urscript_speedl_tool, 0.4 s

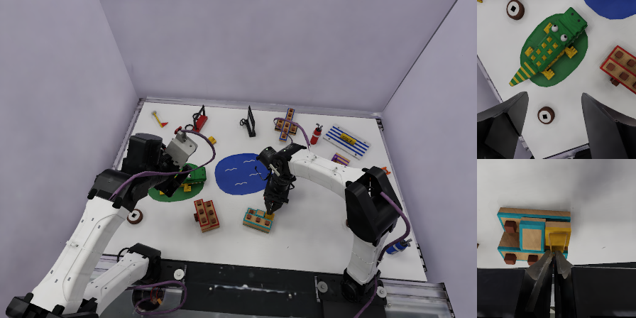R 131 811 347, -5 100 -7, 95 3 -31, 0. L -186 651 384, 21 72 67, 77 30 -56, 66. Camera 882, 2 83 56, 100 -3 0

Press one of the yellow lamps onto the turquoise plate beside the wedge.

speedl(in_tool([0.010, 0.011, 0.035, -0.07, 0.02, 0.01]), a=5) # right
rq_move(255) # right
speedl(in_tool([0.000, 0.000, 0.000, 0.00, 0.00, 0.00]), a=5) # left
rq_move(65) # left
